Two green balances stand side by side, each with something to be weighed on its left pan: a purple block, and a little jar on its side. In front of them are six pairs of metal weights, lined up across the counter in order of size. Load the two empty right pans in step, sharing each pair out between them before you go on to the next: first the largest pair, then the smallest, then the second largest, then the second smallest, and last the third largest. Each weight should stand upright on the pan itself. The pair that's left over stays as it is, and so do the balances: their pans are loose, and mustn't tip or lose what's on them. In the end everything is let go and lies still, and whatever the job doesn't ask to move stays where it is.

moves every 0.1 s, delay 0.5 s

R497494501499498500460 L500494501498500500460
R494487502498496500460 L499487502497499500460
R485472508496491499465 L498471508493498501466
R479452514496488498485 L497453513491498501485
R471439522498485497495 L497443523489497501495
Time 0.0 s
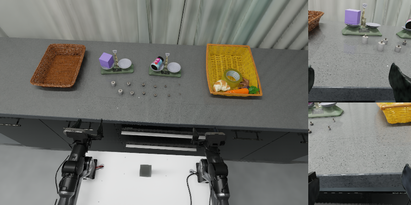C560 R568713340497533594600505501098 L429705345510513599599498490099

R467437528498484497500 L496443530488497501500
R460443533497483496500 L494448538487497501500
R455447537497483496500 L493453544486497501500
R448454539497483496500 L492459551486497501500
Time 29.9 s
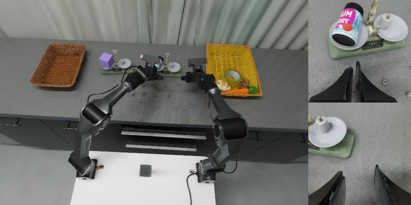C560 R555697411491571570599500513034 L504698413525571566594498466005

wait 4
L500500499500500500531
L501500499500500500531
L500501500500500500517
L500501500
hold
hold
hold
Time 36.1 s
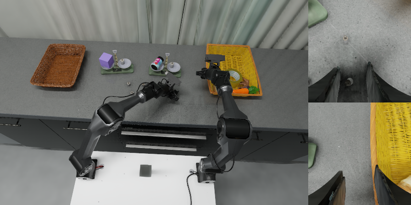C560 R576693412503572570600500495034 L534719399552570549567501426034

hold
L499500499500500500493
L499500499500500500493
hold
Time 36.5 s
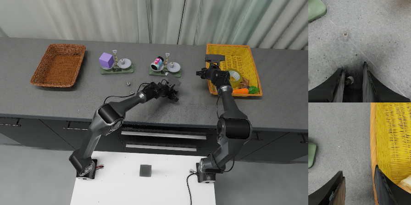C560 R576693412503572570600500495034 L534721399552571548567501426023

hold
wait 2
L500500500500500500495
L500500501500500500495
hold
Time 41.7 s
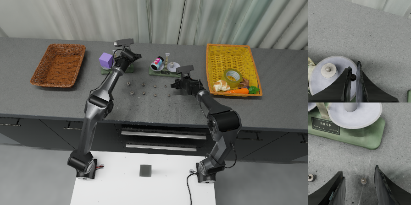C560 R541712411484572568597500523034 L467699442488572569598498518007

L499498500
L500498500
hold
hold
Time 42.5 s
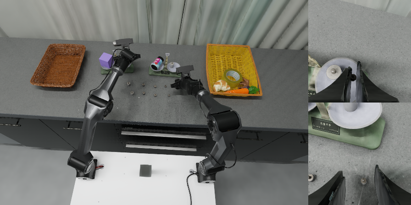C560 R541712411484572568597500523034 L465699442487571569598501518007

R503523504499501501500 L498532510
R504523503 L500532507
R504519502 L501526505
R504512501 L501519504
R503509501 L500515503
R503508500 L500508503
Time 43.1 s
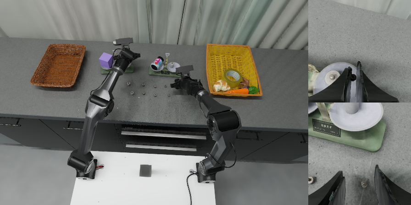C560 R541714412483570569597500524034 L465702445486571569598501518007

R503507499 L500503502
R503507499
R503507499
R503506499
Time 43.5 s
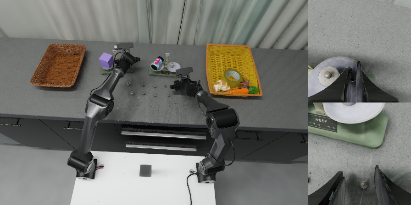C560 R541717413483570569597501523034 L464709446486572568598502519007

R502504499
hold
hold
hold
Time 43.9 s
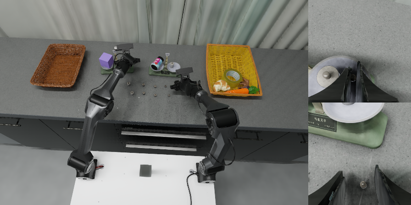C560 R541718413483570569597501523034 L464710446486571569598502519007

hold
R500500500500500500473 L500500500500500500506
R500500500500500500473 L500500500500500500506
R500500500500500500485
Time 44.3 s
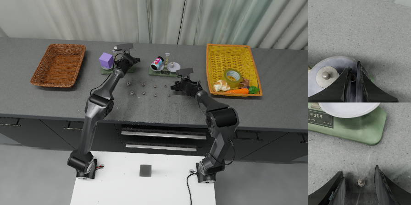C560 R542719412484571568597501523034 L464710446486571569598501519007

hold
hold
hold
hold
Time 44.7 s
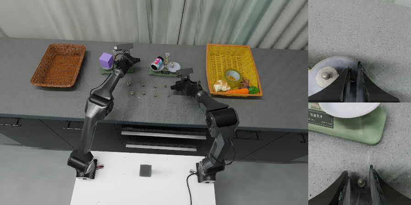C560 R542719412484571568597501523007 L464710446486571569598501519012

hold
R500490500500501500500 L500495500502500500500
R500480500500503500500 L500490500503500500500
R499460502500508501500 L501479500505500499500
R497440505501511501500 L502471499505500499500
R491433518502514501500 L505469487504501499500
R487436528502515500500 L508470475502502499500
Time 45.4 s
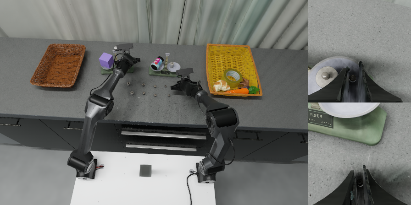C560 R542719412484571568597501523006 L464710446486571569598501519012

R487454538501515500500 L510478464500506500500
R490472543500514499500 L515487460500509500500
R496488535499511498500 L515495455500514501535
R501494525500508498500 L514500451501518501535
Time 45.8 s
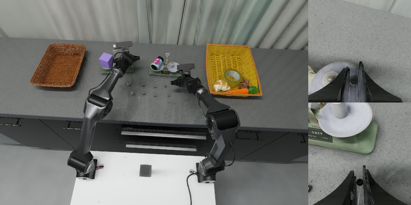C560 R542706415491571569599502511006 L464703446487567573598499519012

R503493512501504498500 L497503454500518502520
R503490504501502498500 L483505459499517502500
R503487500502501498500 L459510472497514502500
R503486499502501498500 L439514485496510501500
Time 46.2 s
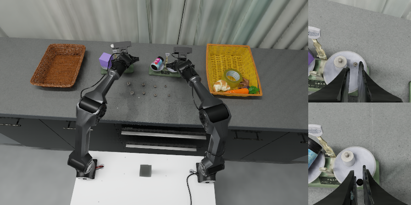C560 R537695430500571571600503496006 L465695432492567574599498512026

R503486499502501498500 L437516494496506501500
R503486499502501498500 L444516497496503500500
R503488499502501498500 L463514500497501499500
R502491499 L477513502497499497500
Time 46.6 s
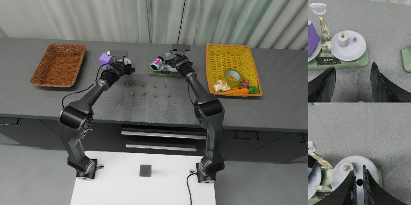C560 R537697433502572570600503493006 L459693417504566575600501493046

R501493499 L493512504498499496500
R500494499 L501511505498499496500
R500495499 L505511505498500496500
R500497499 L506511506498500496500
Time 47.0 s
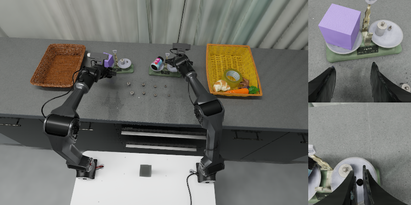C560 R538696433504571570600501493006 L436695414504569572599505489046

L506511506498500496500
L506511506498500496500
L505510505498500497500
L503507505
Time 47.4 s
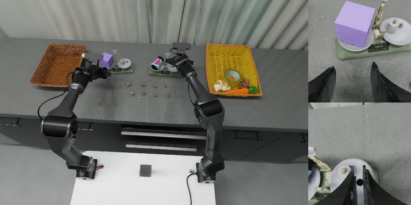C560 R538694433505571571600501493006 L434695414504570572599504490046

L502502504
L501499503
L501498501
hold
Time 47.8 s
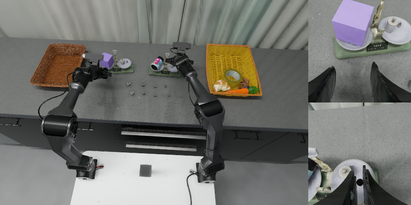C560 R538694433505570571600501493006 L435697414506571570599502490046

hold
hold
R501507508
R503513516
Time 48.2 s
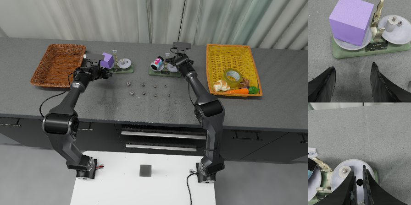C560 R538694433505570571600501493006 L435698415507571570599501490046

R502525522
R503537524
R502535518
R501528512
R500519506
R500517504
R501513503
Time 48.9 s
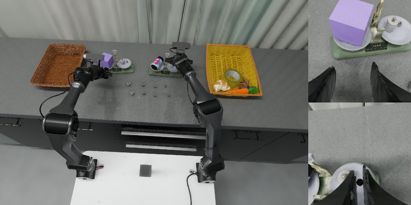C560 R538699437505571571600501493006 L435698415507571570599501490046

R501509503
R501507502
R501506502
R501506502
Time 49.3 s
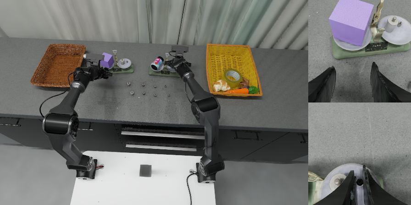C560 R538706440505570571600501493006 L435698415507571570599501490046

R501506502
R501505501
R501504501
hold
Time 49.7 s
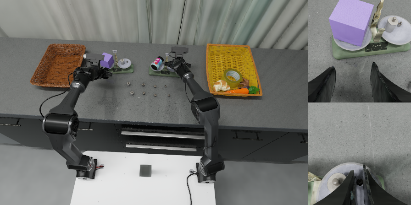C560 R538707440505570571600501493006 L435698415507571570599501490046

hold
hold
hold
hold
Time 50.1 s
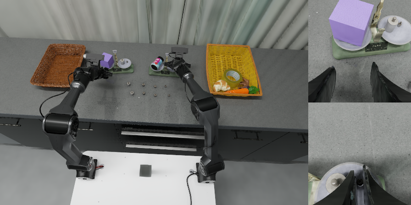C560 R538708440504570571600501493006 L435698415507571570599501490046

R500499500500500500506
R500499499500500500506
hold
hold
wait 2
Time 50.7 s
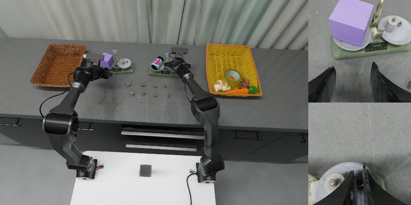C560 R538709440504570571600501493008 L435698415507571570599501490046

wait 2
R500495500501500500500
R500489500503500500500
R500479499504500501500
R499468499506500501500
R498463485505498501500
R497463471504498501500
R495472452502495500500
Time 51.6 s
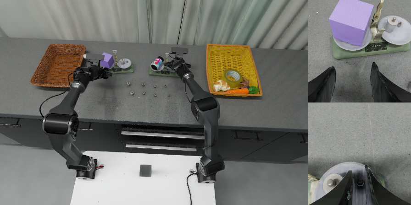C560 R539709440505570571600501493011 L435698415507571570599501490046

R492481440502492500500
R480489436502487500535
R469493438502483500535
R448498450501478500521
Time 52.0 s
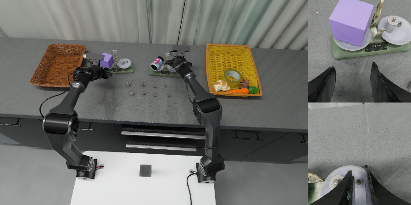C560 R540700436504567574600502493011 L435698415507571570599501490046

R432503461500473499500
R420507469499470499500
R414509472499469499500
R412510473499470499500
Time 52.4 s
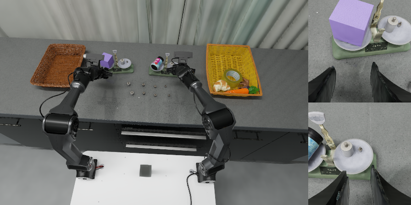C560 R536693415496567575600502504042 L435698415507571570599501490046

R410512475499470499500
R414519476499473499500
R419525475499475500500
R435531482498483500500
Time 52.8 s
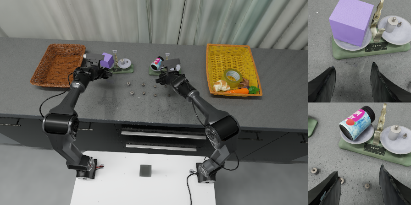C560 R514693403475567570594500534045 L435698415507571570599501490046

R448533490498488500500
R467528501498495501500
R480522508
R488511508500500503500
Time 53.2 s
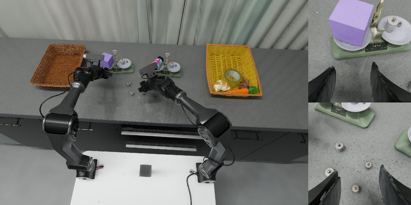C560 R487698394456569557579499562045 L435698415507571570599501490046

R491504506500501504500
R492500505500501504500
R493499504500501503500
R493500504500501503500
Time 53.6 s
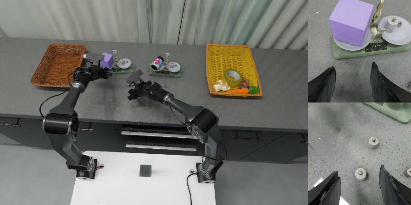C560 R476708392452572551572498570045 L435698415507571570599501490046

R493500504500501503500
R495500503
R496500501
R498499500
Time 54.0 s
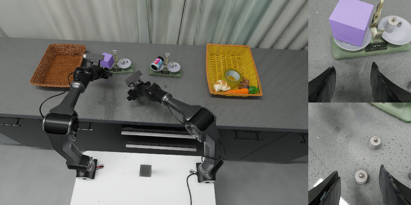C560 R475709392452571551572498570045 L435698415507571570599501490046

hold
hold
hold
R499505501
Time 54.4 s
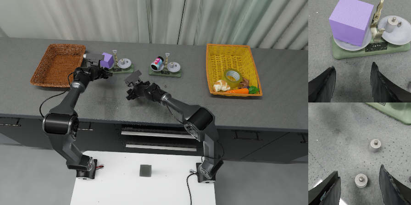C560 R474709394451570552572499569045 L435698415507571570599501490046

R498510502
R498516504
R499521504
R500519503
R502516502
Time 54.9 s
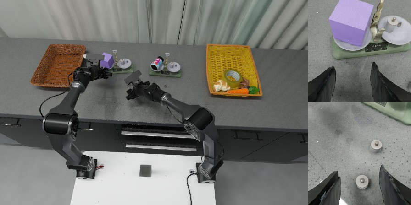C560 R474709394451570552572500569045 L435698415507571570599501490046

R503510501
R503506501
R504505501
R504504500
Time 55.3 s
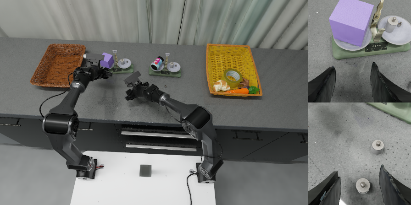C560 R472714395450569552573501569045 L435698415507571570599501490046

R504504500
R504504500
R503503500
R502501500
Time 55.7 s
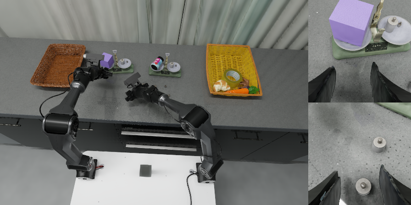C560 R472715395450570552572501569045 L435698415507571570599501490046

R501501500499500500470
R501501499499500500470
R501500499499500500482
hold
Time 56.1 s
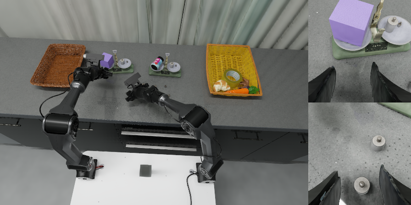C560 R473716395451570552572500569045 L435698415507571570599501490046

hold
hold
R500501499500500500507
hold
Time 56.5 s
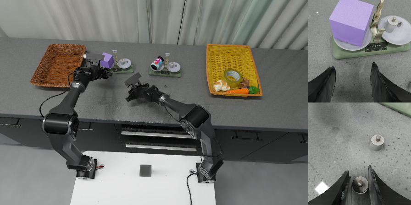C560 R473716396450570551572501569019 L435698415507571570599501490046

R500488499
R500476499
R503457501500502500500
R505438504501504501500
R524440513502511502500
R543451519502517502500
R564469527502525502500 L509500498500502500500
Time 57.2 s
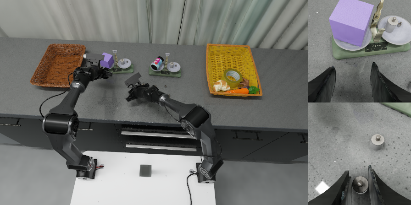C560 R473716395451572550572501569019 L435698415507571570599501490046

R576481532501530501500 L519501496500504500500
R582488533501533501500 L542502492500510500500
R584489533501534501500 L562505488500514500500
R582488533502533500500 L573513485500517500500
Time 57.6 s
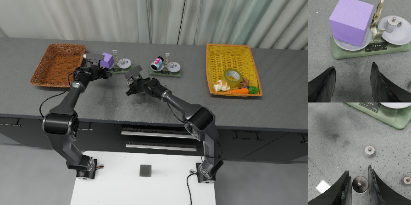C560 R479700397456572554578501563019 L435698415507571570599501490046

R580488533502532500500 L576520484500518500500
R563491536501525499500 L560527489500514500500
R547491539502519499500 L544533496500510500500
R527493546502512498500 L523532503499505500500
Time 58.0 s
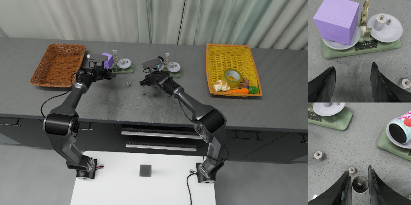C560 R505696407477571566595502531019 L446698413513571569598501481046

R515498550501508497500 L508527508
R509501542501505496500 L502517506
R506502531500502496500 L500510503
R504500517501501497500 L500506501
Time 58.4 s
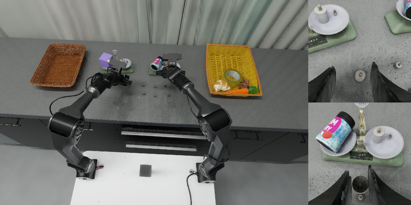C560 R527693417497571570600504500019 L467704408525570567593501464046

R504496509501500497500 L499505501
R504493504502500497500 L499505501
R504492503502500497500 L499505501
R504492503502501498500 L500504500
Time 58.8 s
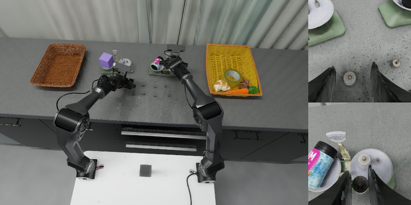C560 R530694430502571570600504493019 L469710409526570566593501462046

R504492503502501498500 L500503500
R504493503502500498500
R503496502
R503498501
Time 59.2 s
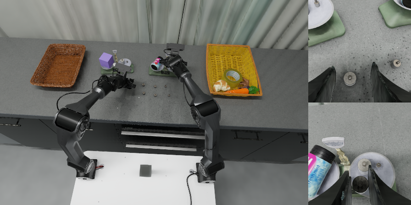C560 R530695432502572569600503493019 L469710410526571566593501462046

hold
hold
hold
hold
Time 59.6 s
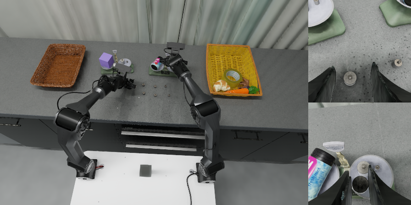C560 R530694432503571570600502493019 L469711410526571566593501462046

hold
R499507502 L500504501500499500500
R499515503 L499509502
R499525505 L499516503
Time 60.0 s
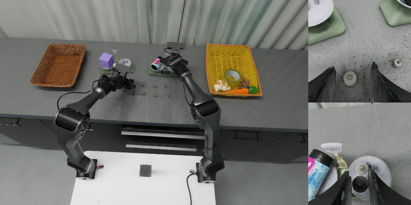C560 R531694432504571570600501493019 L469711410526571566593501462046

R499533506501501500500 L499520504
R499530505 L499516504
R499524503 L500511504
R498517502 L500505502
R498514502
R499511501
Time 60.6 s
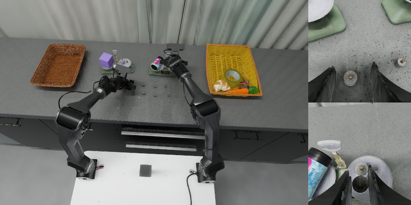C560 R531699433504570571600500494019 L469715410526571566593500463046

R499508500
R499506499
R500505499
R500505499
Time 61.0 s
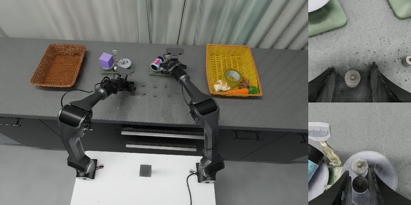C560 R531704435505569572600500493019 L469718411525571566593501463046

R499505499
R500504499
R500502500
R500502500
